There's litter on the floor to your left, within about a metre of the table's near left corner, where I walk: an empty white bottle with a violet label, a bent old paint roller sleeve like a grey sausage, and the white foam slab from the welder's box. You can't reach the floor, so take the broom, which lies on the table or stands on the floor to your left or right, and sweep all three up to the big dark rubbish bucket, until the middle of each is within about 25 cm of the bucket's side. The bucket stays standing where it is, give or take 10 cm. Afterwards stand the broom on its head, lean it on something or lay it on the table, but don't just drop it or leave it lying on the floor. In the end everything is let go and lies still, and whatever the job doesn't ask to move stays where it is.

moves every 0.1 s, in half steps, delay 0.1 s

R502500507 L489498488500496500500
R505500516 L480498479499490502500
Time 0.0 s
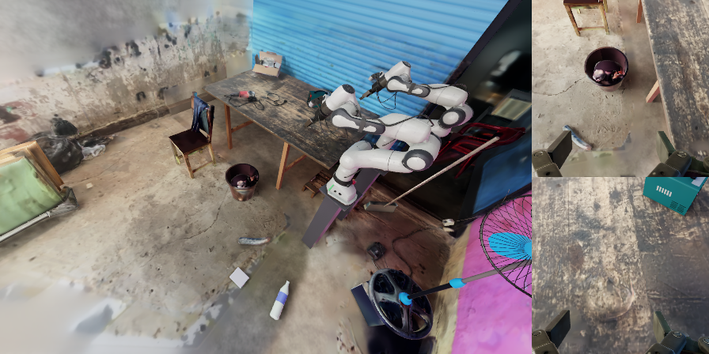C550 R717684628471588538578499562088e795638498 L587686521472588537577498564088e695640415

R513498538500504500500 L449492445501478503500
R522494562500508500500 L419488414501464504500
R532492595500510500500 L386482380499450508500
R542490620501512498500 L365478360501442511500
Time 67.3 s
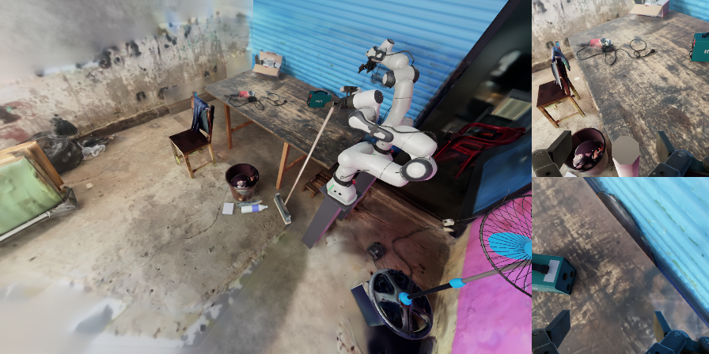C550 R758679749491588548598499519088e751627598 L624665555464558573593514535088e701659405

L511396466
L507392460502494507500
L502394456502492507500
L496414461502492507500
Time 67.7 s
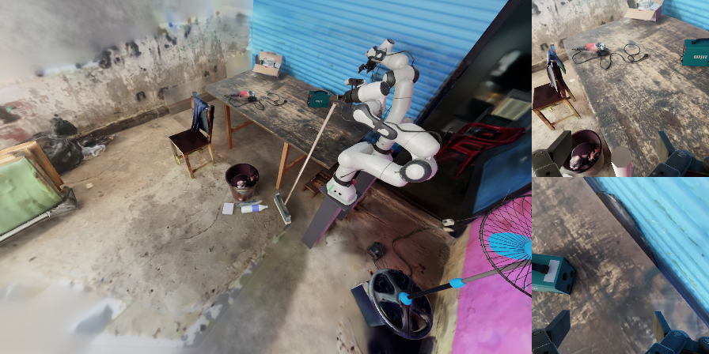C550 R758679749491588548598499519088e751627598 L628653553467558574594512532088e700659405

L495434465500490506500
L492458472500492506500
L491474478500492506500
L490484480500492506500
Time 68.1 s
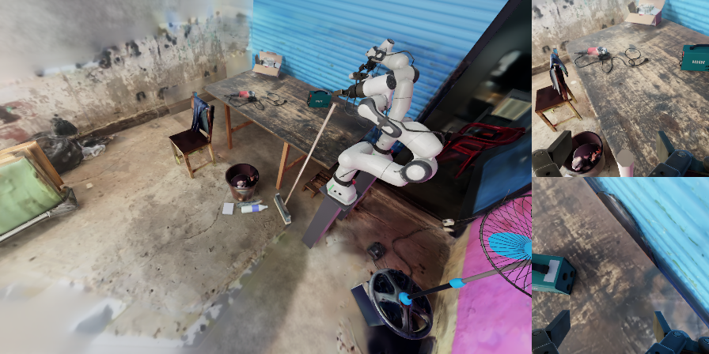C550 R758679749491588548598499519088e751627598 L628645551467558575594512532088e701659406

L489488482500492506500
L489488482498492506500
L489488482500492506500
L491488482500492506500
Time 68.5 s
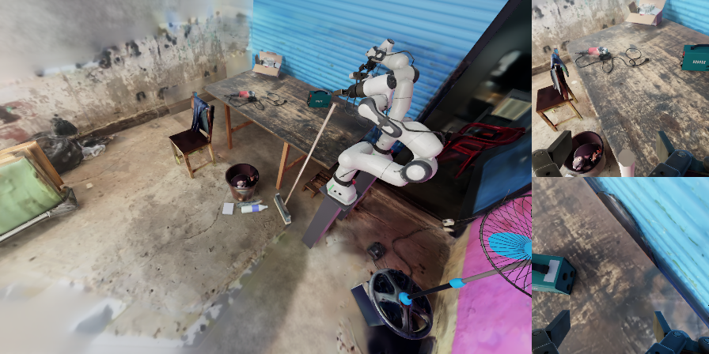C550 R758679749491588548598499519088e751627598 L628644550466558574594513533088e702659406

L496490486501494504500
L501494492
hold
L503502503
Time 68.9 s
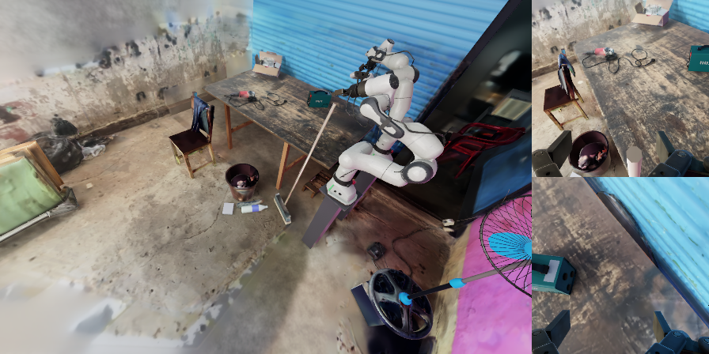C550 R758679749491588548598499519088e751627598 L627642548463557573592514536088e704661407

L503504505
L501504504
L501504504
L499504504
L499504504
L499504504
L499504504
L499504504
L501504504
L501502504
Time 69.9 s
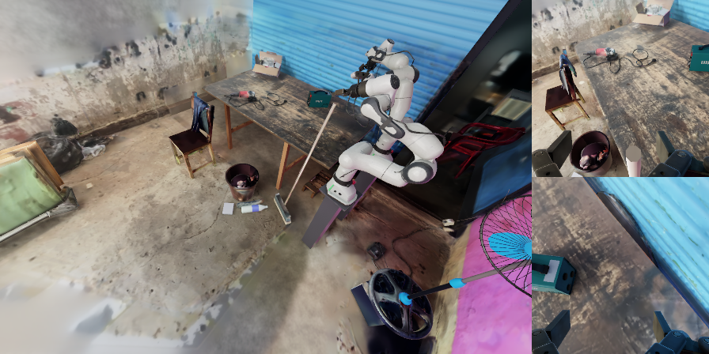C550 R758679749491588548598499519088e751627598 L627643548462557573592515536088e705662407

L501500504
L501500504
L501500504
L501500504
L501500504
L501498504
L501496503
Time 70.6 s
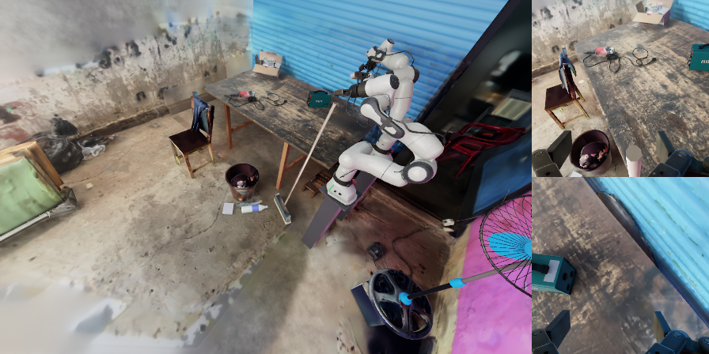C550 R758679749491588548598499519088e751627598 L627643548462557573592515536088e704662407

L501496503
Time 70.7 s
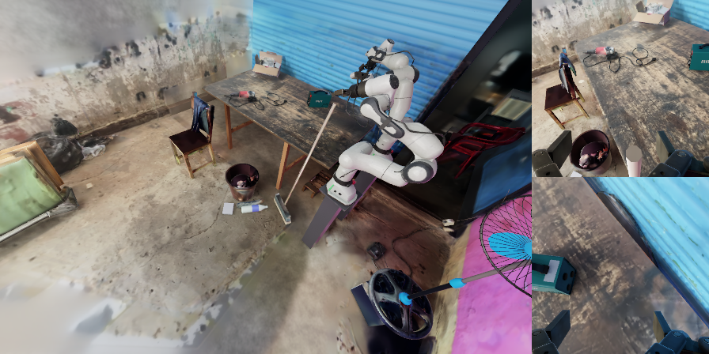C550 R758679749491588548598499519088e751627598 L627643548462557573592515536088e704662407

done
